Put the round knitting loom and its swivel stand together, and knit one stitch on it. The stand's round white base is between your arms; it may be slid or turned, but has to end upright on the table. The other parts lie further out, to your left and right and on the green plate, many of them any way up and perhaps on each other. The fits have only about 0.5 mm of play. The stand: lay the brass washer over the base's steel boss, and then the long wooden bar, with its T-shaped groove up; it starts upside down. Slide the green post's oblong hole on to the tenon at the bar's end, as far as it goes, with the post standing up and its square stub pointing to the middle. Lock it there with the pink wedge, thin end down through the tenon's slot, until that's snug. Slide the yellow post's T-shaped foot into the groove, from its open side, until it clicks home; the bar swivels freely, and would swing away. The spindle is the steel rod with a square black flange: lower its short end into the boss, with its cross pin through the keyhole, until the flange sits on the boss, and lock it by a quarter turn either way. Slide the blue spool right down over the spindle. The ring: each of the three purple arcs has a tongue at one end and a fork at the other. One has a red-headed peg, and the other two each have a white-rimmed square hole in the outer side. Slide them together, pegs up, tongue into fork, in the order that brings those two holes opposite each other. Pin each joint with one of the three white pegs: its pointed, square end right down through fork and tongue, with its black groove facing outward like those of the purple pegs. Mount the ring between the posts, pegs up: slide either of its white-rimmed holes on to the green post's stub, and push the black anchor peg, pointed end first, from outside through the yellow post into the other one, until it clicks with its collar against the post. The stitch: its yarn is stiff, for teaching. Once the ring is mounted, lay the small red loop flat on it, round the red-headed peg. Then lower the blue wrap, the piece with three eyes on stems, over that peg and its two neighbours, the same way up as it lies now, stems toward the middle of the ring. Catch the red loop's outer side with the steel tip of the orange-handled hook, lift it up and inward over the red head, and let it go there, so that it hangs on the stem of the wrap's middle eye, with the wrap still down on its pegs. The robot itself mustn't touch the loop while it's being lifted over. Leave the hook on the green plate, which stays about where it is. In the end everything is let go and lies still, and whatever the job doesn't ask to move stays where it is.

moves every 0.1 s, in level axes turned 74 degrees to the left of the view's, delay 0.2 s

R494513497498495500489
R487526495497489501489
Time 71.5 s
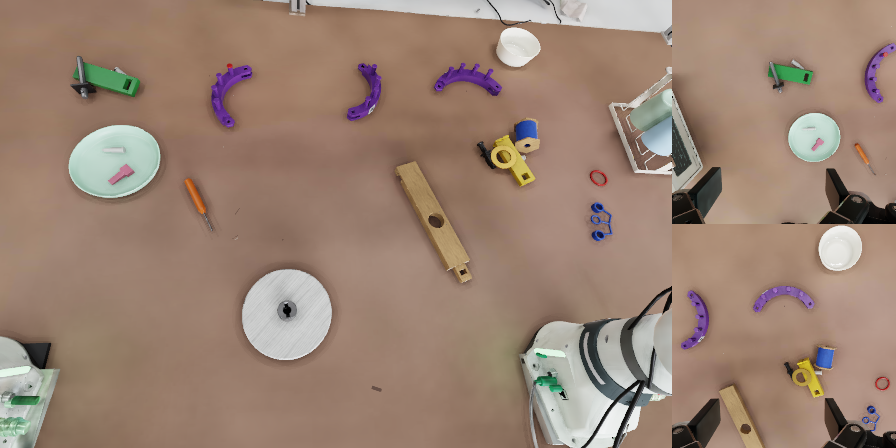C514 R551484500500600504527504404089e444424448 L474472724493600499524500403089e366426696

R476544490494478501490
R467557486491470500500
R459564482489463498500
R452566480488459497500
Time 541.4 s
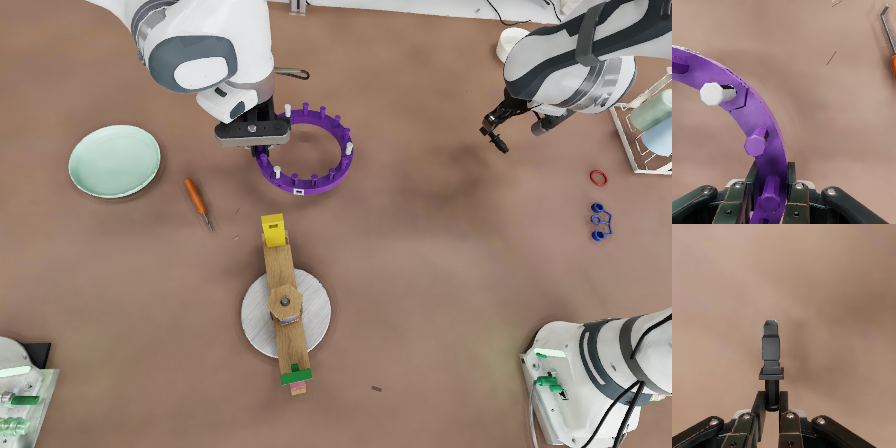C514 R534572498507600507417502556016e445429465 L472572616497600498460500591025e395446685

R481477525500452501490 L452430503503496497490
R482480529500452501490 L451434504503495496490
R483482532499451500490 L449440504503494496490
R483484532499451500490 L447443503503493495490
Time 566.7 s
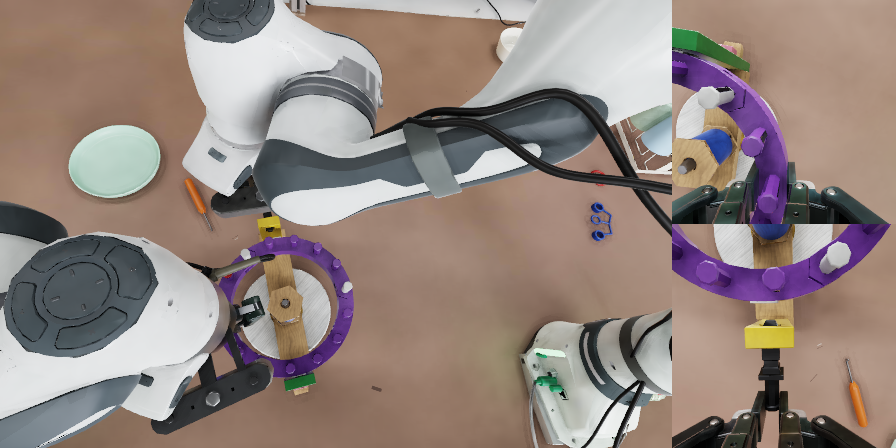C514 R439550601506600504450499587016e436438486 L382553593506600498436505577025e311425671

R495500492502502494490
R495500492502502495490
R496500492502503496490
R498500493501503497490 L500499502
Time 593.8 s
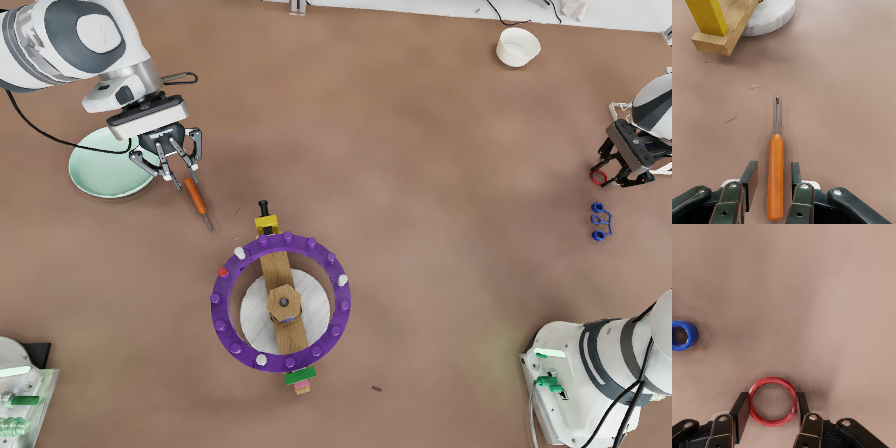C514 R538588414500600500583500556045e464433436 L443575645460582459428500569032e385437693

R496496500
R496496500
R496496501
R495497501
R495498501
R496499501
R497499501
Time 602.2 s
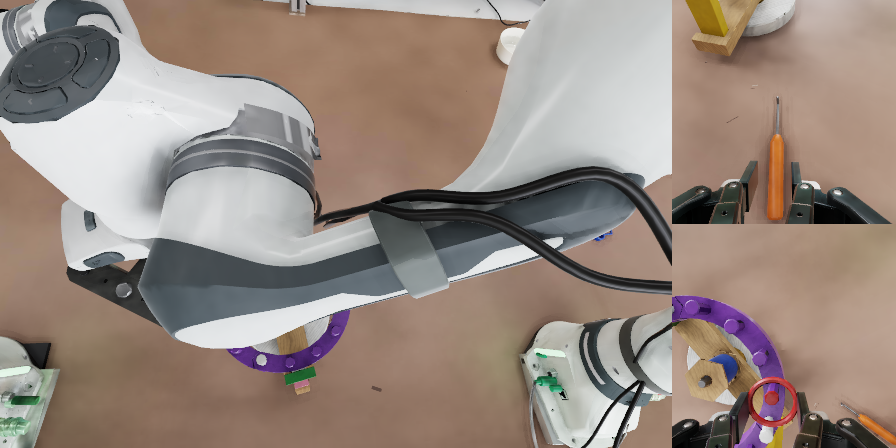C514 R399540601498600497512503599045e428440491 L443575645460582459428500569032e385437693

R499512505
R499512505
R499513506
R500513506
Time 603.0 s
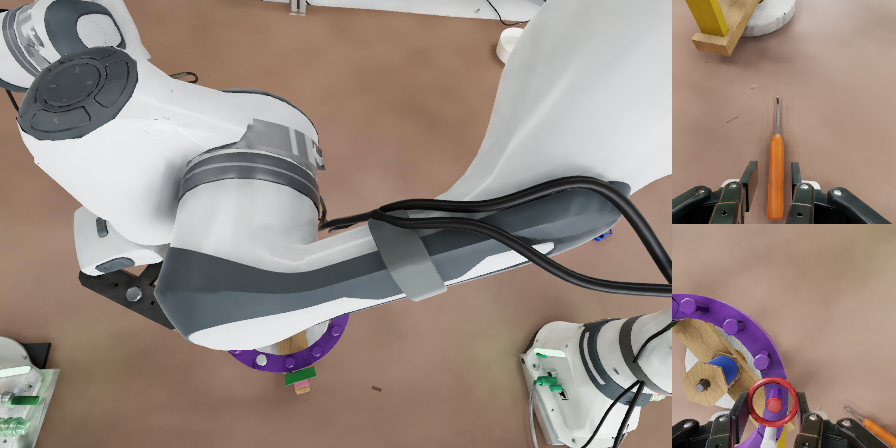C514 R399543601497600497512503599045e428440491 L443575645460582459428500569032e385437693

R499511507
R499510507
R499509507
R499508507
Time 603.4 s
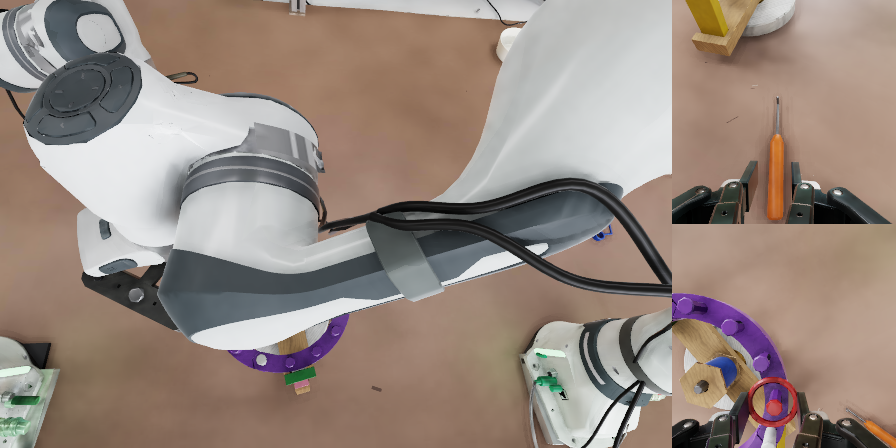C514 R399544601497600497512504599045e428441492 L443575645460582459428500569032e385437693

R500508507
R500507506
R499505504
R499503502
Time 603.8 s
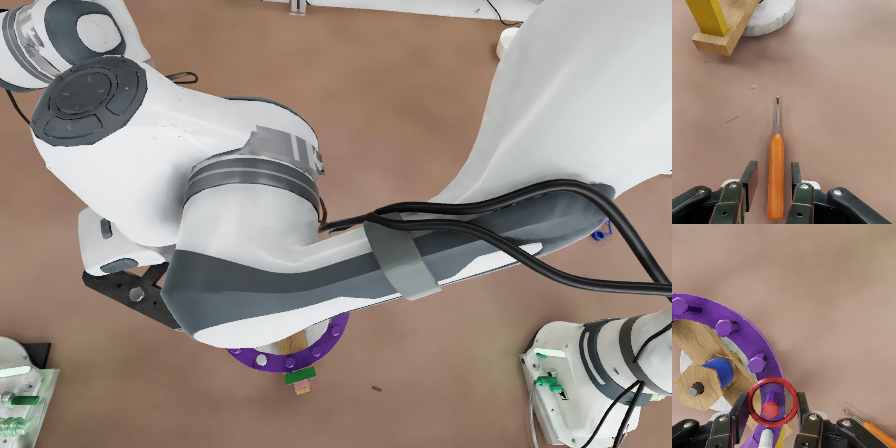C514 R399545602496600498512502599045e428441492 L443575645460582459428500569032e385437693

R498500501
R499498501
R500498501
R501498501
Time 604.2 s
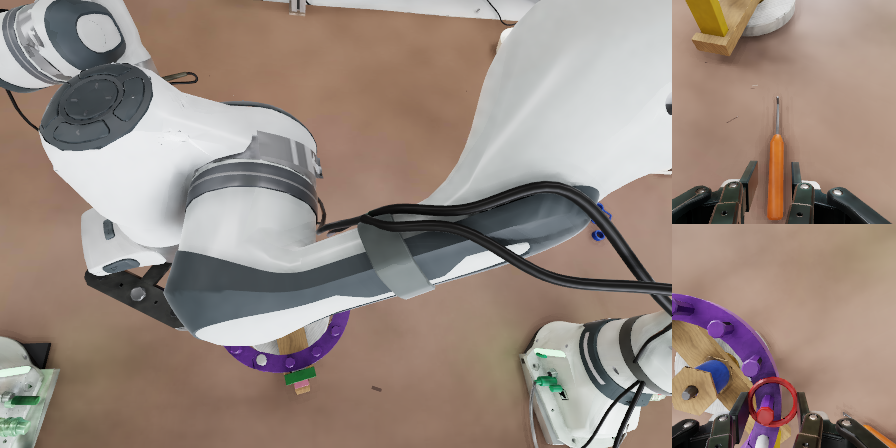C514 R399547602496600498512502599045e428442493 L443575645460582459428500569032e385437693

R501498501
R501498501
R501497501
R501497501
R500498500
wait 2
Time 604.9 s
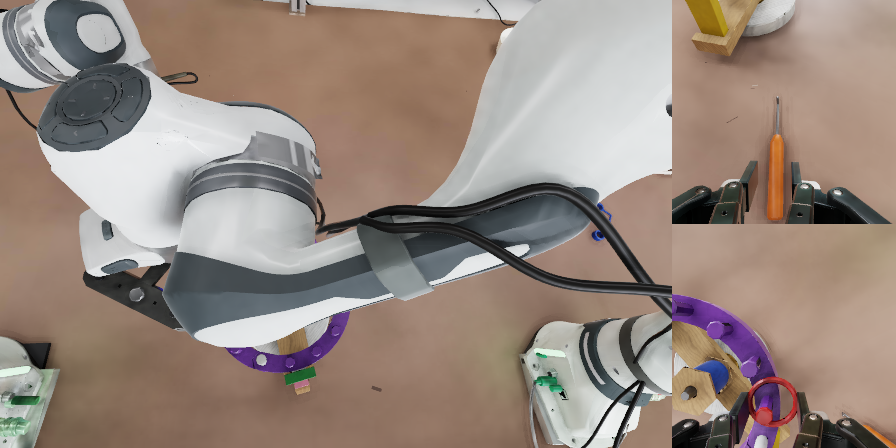C514 R399547603496600499512502599045e428442493 L443575645460582459428500569032e385437693

hold
hold
hold
R501500499
R501500499499500499490
R501501499499500498490
R501501499
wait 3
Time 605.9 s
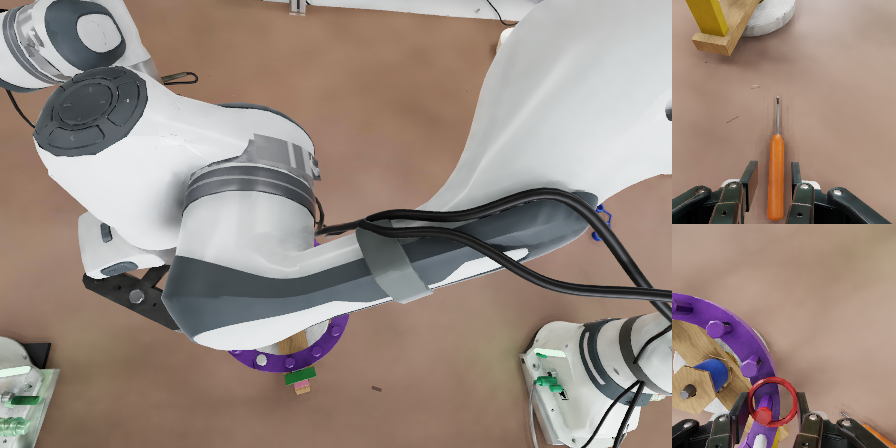C514 R399547603497600499511502599045e428442493 L443575645460582459428500569032e385437693

hold
hold
hold
hold
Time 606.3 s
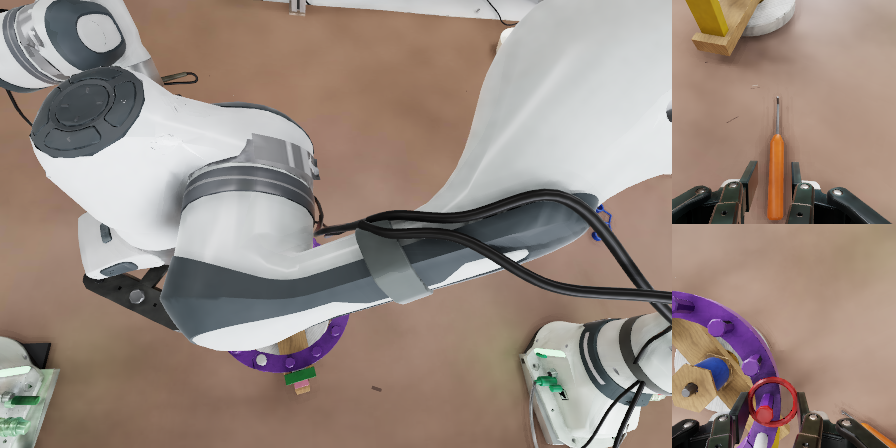C514 R399546602498600498511502599045e428442493 L443575645460582459428500569032e385437693

hold
R499501500500501499520
R499501500500501499520
R499501500500500500520
R499501500500500500515
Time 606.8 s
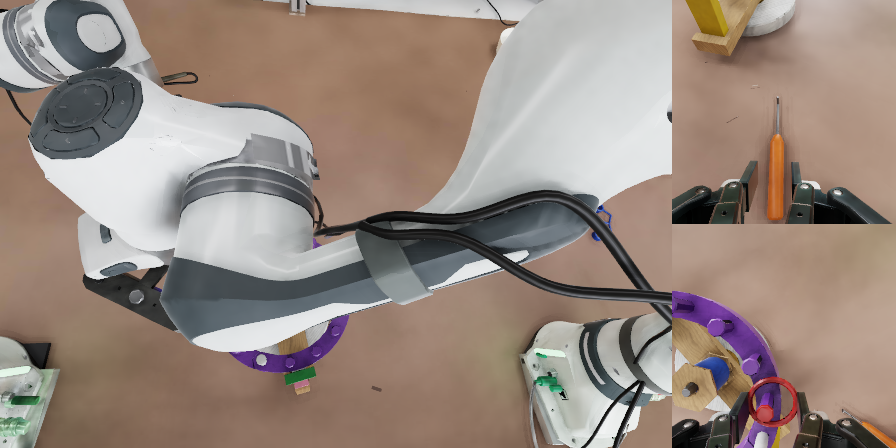C514 R400546602498600498512502599045e427442493 L443575645460582459428500569032e385437693

hold
hold
hold
hold
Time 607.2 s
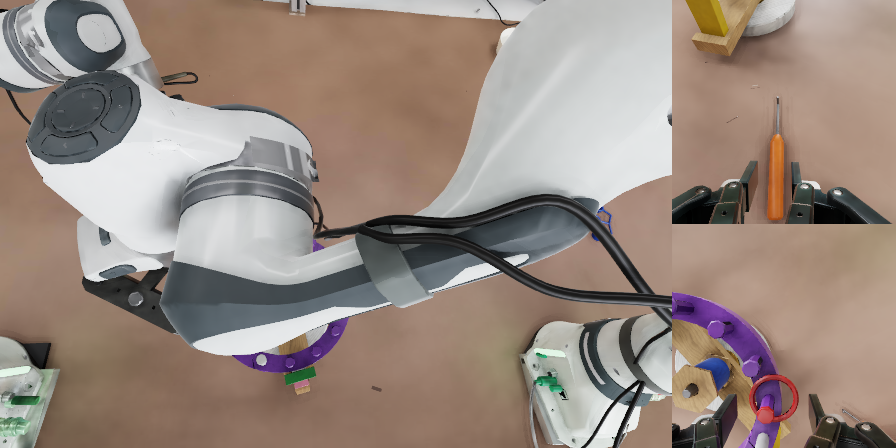C514 R399546602499600498512502599065e427442493 L443575645460582459428500569032e385437693

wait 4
R500485501
R501469501
R521462504500504500500
R541459505500507501500
R564466502500513501500
R580474499500517502500
R586481492500519503500
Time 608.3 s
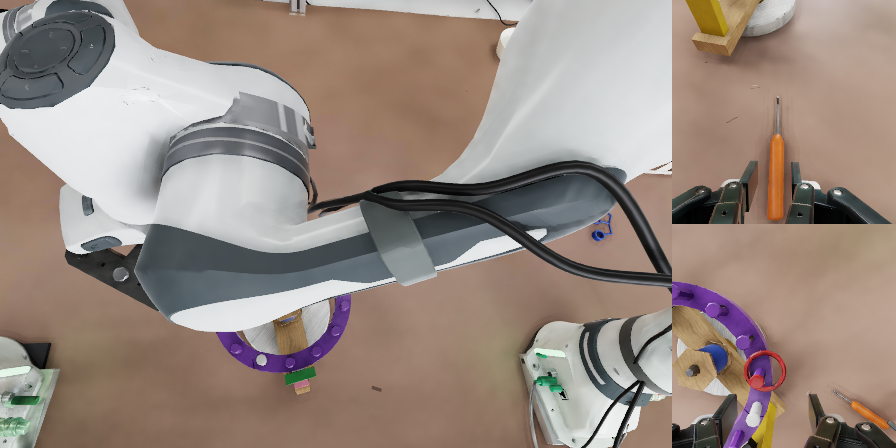C514 R404539604501600498515501599065e427441492 L443575645460582459428500569032e385437693

R585484486500521504500
R582485480500522504500
R579486475500523503500
R576487469500525503500
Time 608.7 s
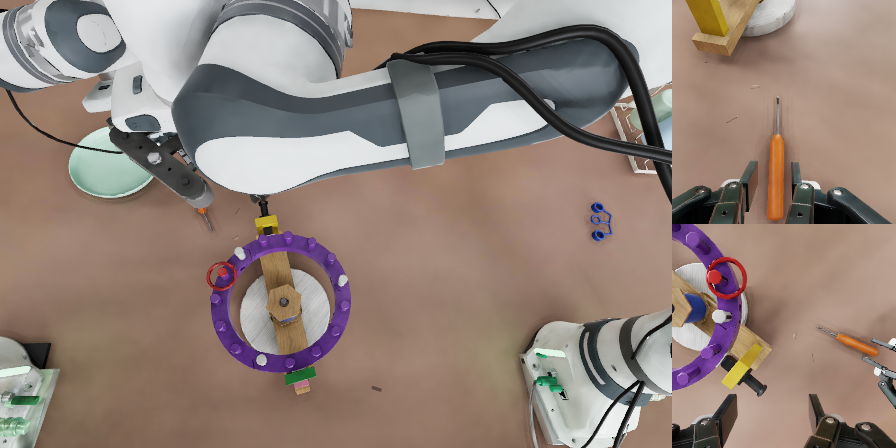C514 R435534605501600499535500594065e434439489 L443575645460582459428500569032e385437693

R574489464500526503500
R572491458501527503500
R571493453501527503500
R569494447501528503500
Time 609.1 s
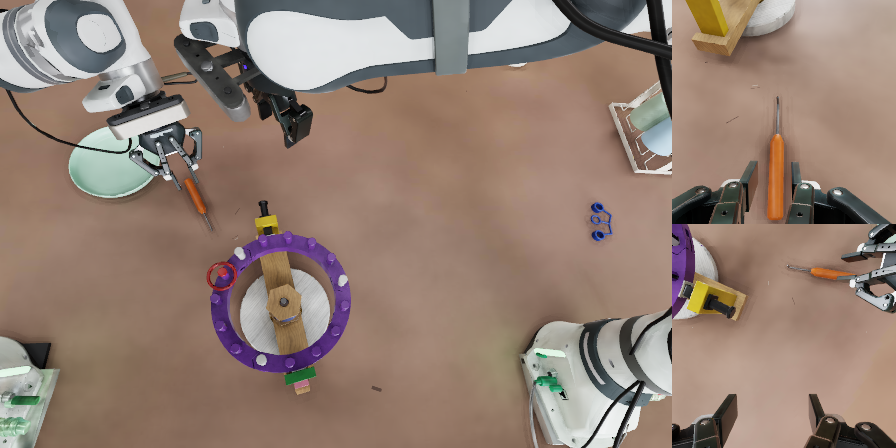C514 R462531599501600499558500582065e440438484 L443575645460582459428500569032e385437693

R567496444502529502500
R563498441502530502500
R560499439503530502500
R555501435503531502500
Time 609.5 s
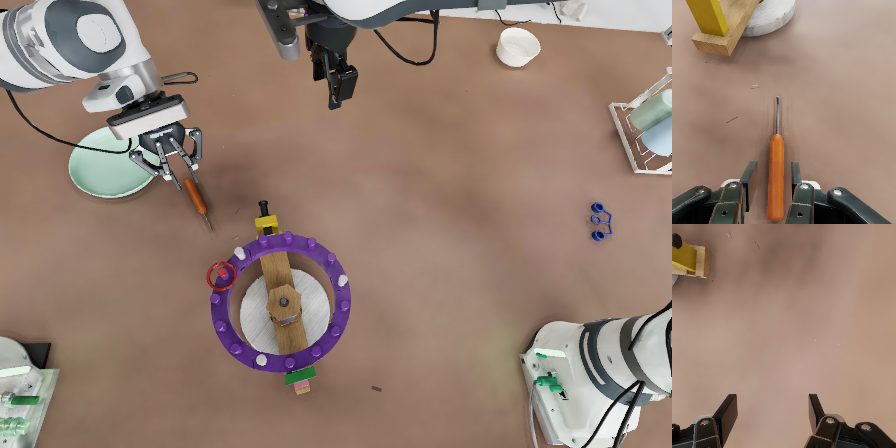C514 R488530585500600497578501562065e445435478 L443575645460582459428500569032e385437693

R553502432504532501500
R548503428504532501500
R544504425504533501500
R538506421504533501500
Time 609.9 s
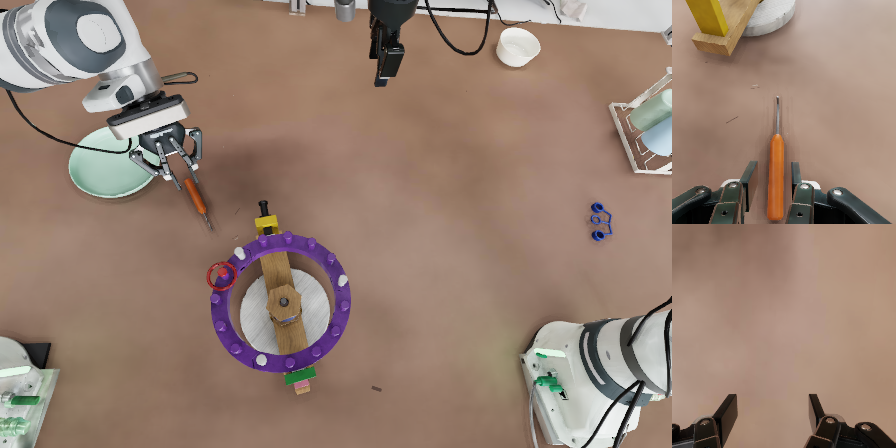C514 R509531566500600497594501535065e447432471 L443575645460582459428500569032e385437693

R534507419504533501500
R528508417504533501500
R523509415504533500500
R517510414504533500500
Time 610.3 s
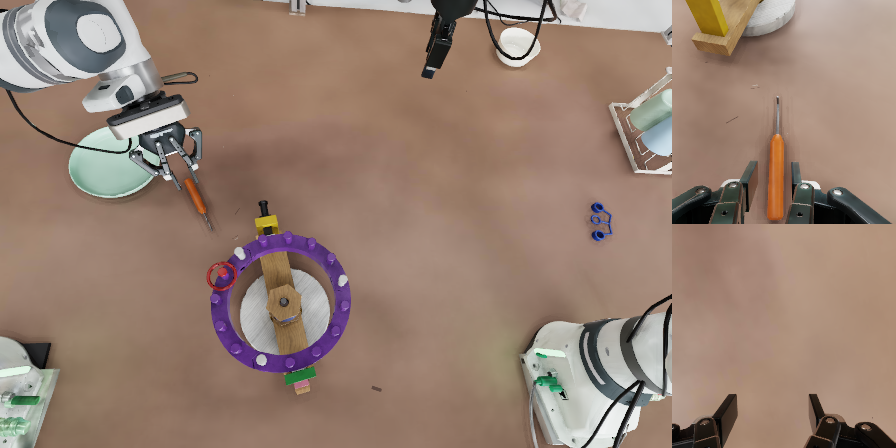C514 R524534546500600497600501506065e447429464 L443575645460582459428500569032e385437693

R512511413505533500500
R505512412505533499500
R501513411505533499500
R493514411505532499500
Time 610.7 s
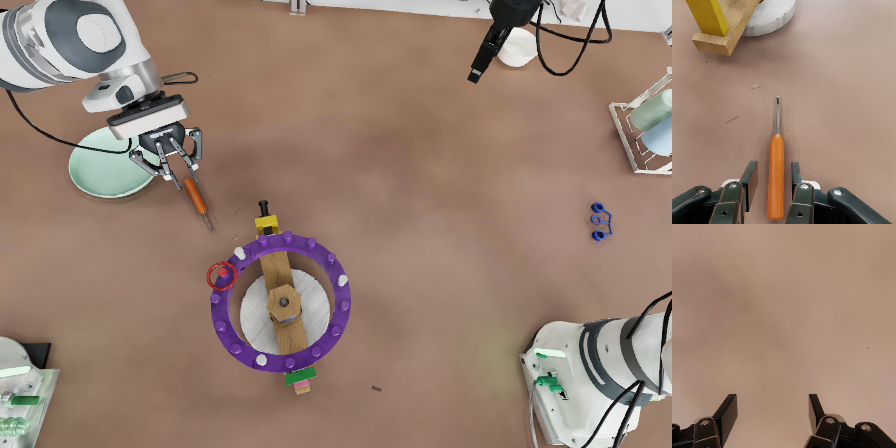C514 R535538517499600496595500469065e445426456 L443575645460582459428500569032e385437693

R488515412505531499500
R482516413505531499500
R478516414505530498500
R473518416505529498500
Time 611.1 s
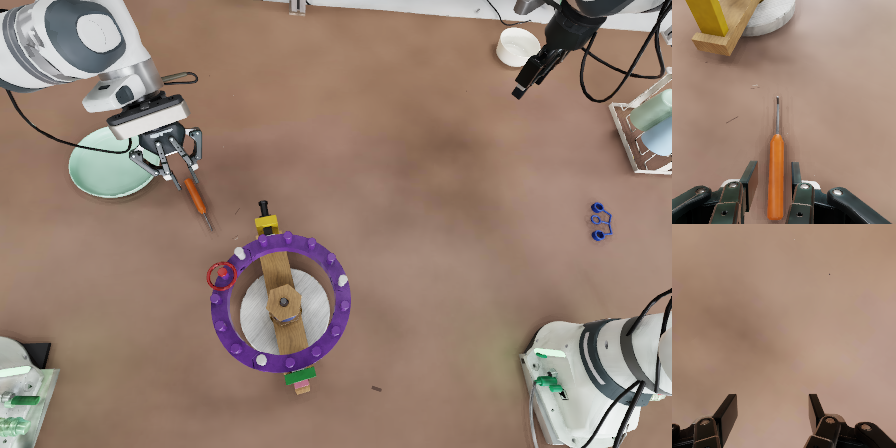C514 R538544489498600496581499441065e442423448 L443575645460582459428500569032e385437693

R469518417504528498500
R464520420504528498500
R460521421503527497500
R456523423503525497500
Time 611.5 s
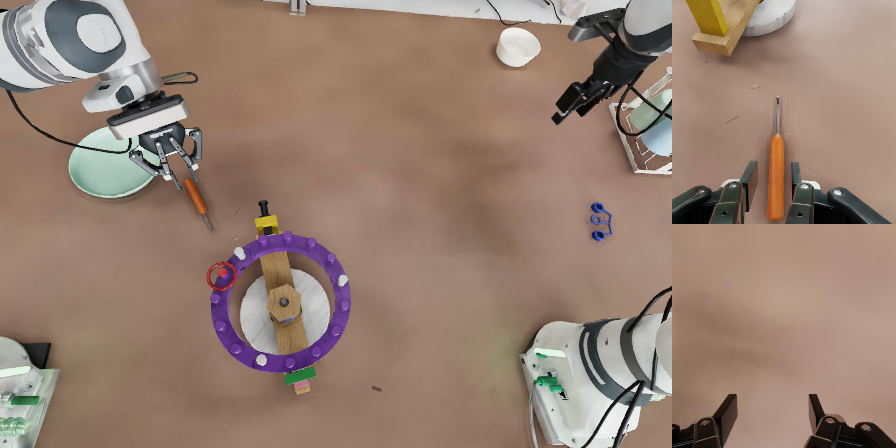C514 R534550461497600497561499420065e437421441 L443575645460582459428500569032e385437693

R452524424502524497500
R447525428502522496500
R443526431501521496500
R442525442501519496500
